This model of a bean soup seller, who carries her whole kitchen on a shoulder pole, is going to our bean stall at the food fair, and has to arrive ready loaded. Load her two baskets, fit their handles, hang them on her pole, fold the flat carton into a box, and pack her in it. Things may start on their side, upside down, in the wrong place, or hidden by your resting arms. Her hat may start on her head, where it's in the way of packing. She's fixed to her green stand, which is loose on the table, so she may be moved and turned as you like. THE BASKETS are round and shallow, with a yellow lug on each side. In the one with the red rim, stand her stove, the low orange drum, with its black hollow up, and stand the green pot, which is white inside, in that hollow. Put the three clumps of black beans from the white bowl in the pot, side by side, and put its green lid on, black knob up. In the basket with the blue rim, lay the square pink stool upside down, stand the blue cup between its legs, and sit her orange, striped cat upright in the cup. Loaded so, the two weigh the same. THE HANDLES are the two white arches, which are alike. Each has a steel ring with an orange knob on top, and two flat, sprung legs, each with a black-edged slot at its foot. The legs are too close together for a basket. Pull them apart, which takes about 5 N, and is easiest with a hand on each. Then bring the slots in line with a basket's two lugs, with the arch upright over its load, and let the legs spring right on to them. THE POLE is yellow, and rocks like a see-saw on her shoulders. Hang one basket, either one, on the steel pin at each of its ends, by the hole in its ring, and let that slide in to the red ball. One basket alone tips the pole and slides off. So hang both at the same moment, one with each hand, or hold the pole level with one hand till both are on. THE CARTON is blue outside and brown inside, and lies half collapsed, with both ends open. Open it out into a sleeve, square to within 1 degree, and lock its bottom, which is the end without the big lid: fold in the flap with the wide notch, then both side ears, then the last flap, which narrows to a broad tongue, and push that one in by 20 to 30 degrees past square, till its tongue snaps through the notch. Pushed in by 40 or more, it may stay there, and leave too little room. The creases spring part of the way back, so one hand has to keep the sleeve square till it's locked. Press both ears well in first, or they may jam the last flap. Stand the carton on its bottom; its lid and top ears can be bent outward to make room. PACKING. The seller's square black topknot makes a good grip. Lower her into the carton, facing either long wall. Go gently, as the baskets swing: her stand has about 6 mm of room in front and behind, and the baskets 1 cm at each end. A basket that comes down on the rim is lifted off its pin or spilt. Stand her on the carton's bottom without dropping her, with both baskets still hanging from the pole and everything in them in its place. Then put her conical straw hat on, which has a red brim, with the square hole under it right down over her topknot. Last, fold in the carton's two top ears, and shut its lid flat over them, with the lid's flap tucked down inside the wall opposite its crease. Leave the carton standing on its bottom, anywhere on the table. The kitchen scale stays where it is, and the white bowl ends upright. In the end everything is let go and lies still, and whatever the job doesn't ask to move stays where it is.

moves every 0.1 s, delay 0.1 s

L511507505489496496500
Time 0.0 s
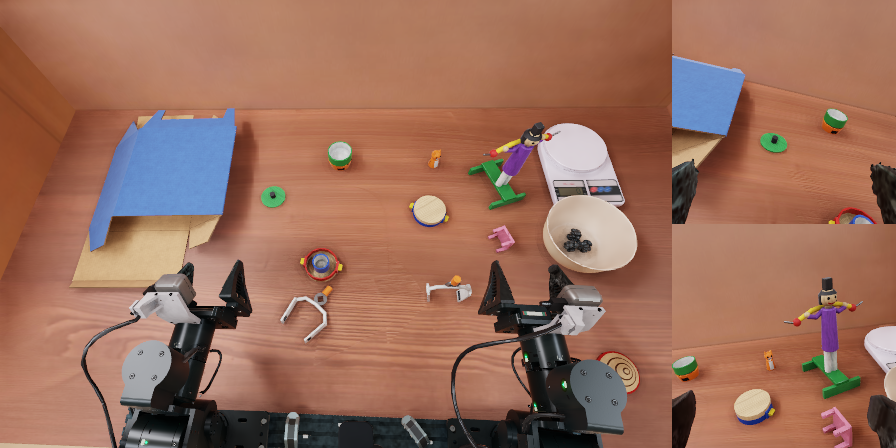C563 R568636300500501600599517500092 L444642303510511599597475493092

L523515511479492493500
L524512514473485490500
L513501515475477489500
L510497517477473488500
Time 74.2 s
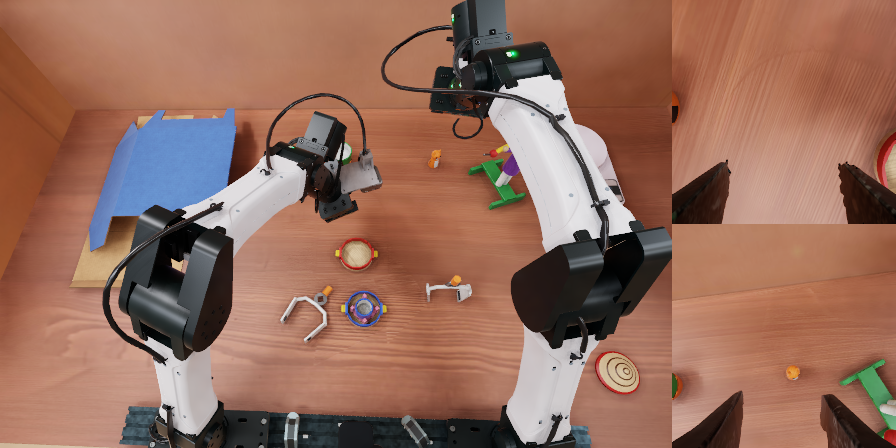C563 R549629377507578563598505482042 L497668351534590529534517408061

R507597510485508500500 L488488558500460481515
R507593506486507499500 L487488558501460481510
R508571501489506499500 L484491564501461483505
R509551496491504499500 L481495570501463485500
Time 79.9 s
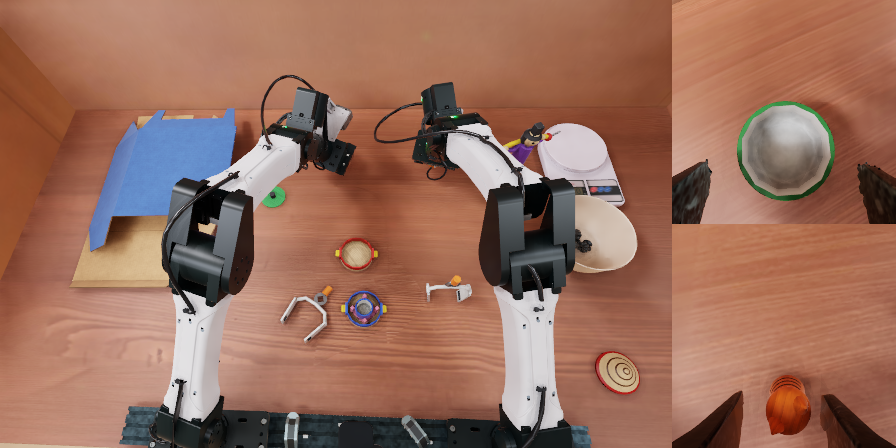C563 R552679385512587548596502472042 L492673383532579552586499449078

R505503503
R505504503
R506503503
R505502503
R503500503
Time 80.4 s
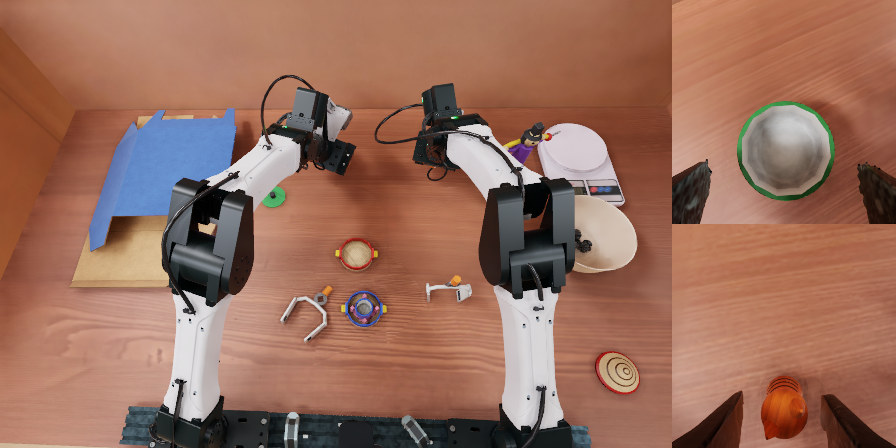C563 R552680385512587548596502472042 L492673383532579552586499449078

R502500503
R502500503
R502500503
R502500503
R502500502
R502499502
R502499502
R502499502
R502499502
R502500502
R502499502
R502499502
R502499502
R502499502
R502499502
R502500502
hold
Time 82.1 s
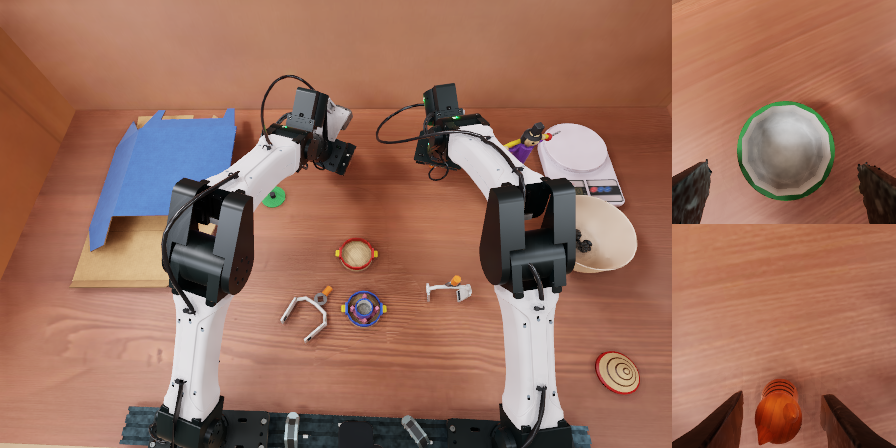C563 R553680385513587548596501472042 L492673383532579552586499449078

hold
hold
hold
R498499501500500501470
R499499501500500501470
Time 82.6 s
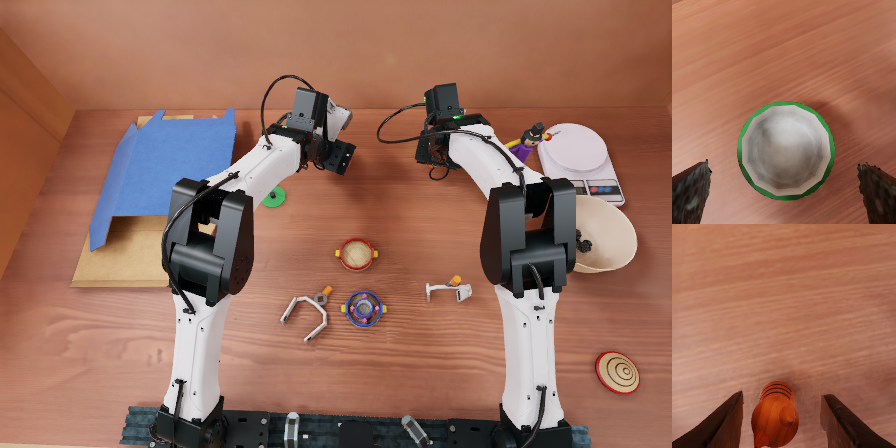C563 R554680385513587548596501472035 L492673383532579552586499449078

R499500500500500501486
R499500499500500500491
R499500499500500500491
R499500499500500500491
R498491502502500501490
R498482505504500501490
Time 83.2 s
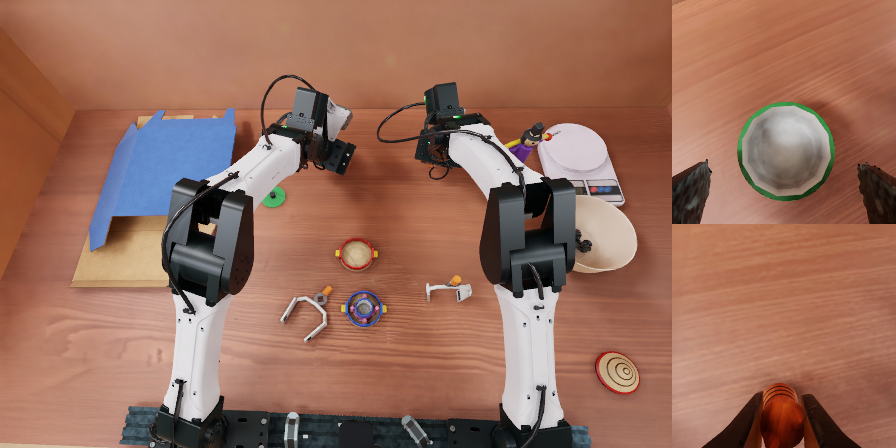C563 R553680386513587548596502472021 L492673383532579552586499449078

R498476505504500501490
R498470505504500501490
R498459503503500501490
R498450501
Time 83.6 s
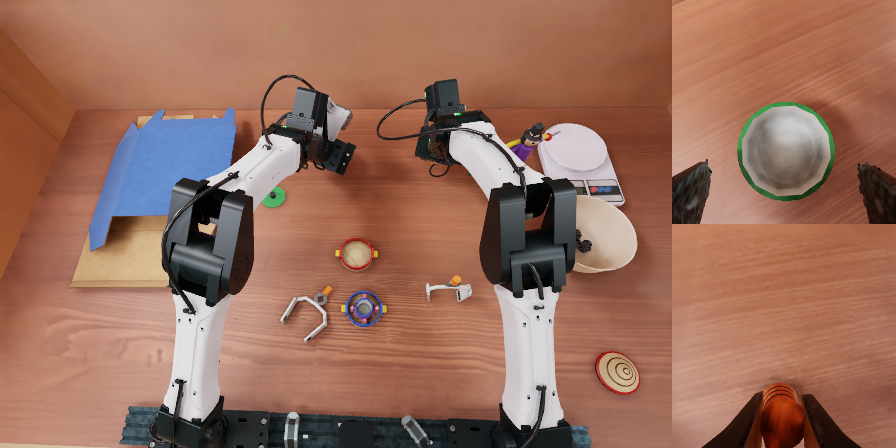C563 R553677386512586549596502472021 L492673383532579552586499449078

R485453479504499501490
R472460455505499501490
R459466437503500501490
R445467436504500501490
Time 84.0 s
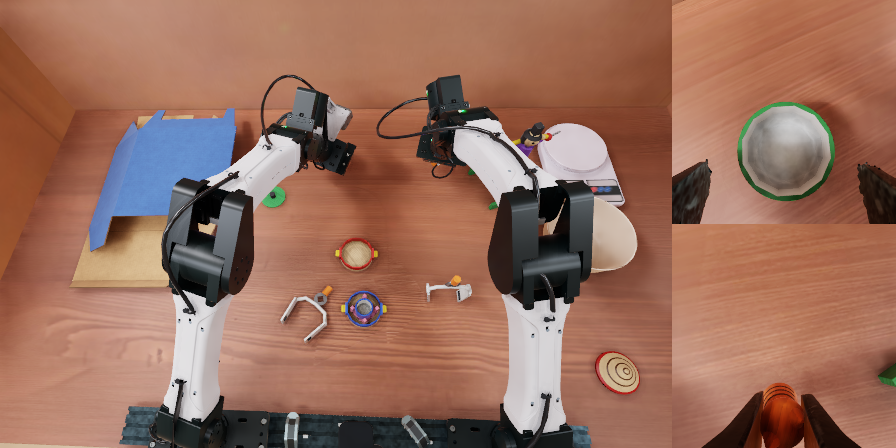C563 R551671378512587548596502473021 L492673383532579552586499449078

R439470441505501501490
R443475442504503501490
R452477441504505500490
R459478438504506500490
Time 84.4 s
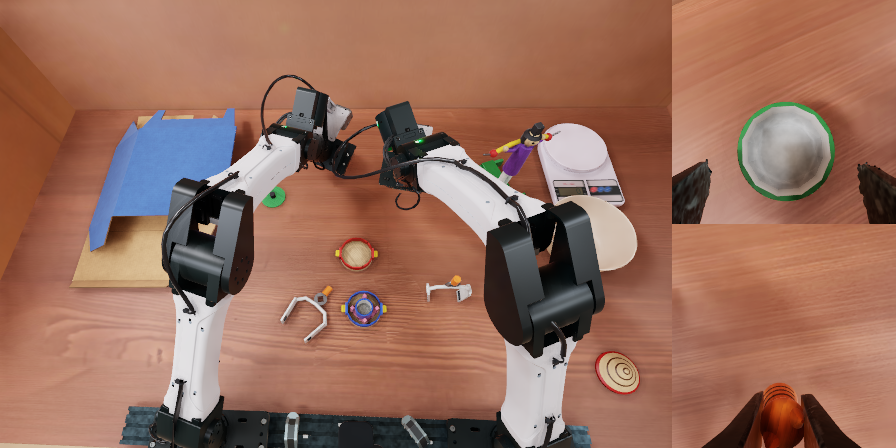C563 R529666360509587549597502477021 L492673383532579552586499449078

R470477433504503500490
R478477430504500501490
R491477426504496500490
R498478424504494500490
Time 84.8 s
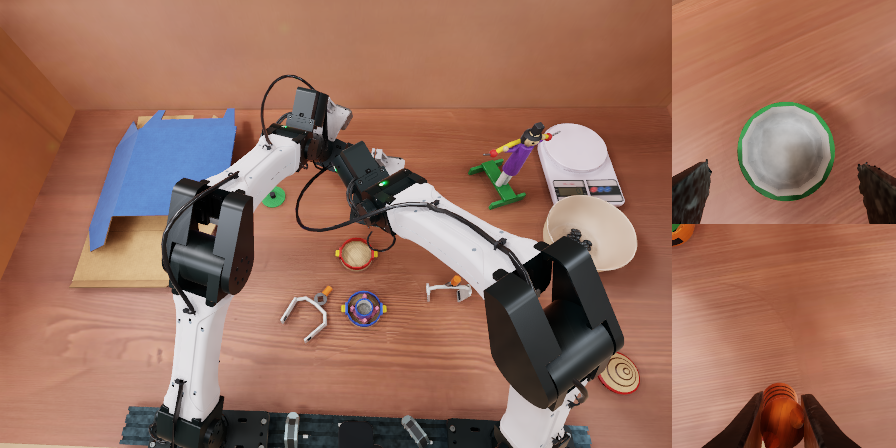C563 R516664339508587548598502480021 L492673383532579552586499449078

R502480422504493500490
R503482422504492501490
R500485426503485501490
R497488430502480499490
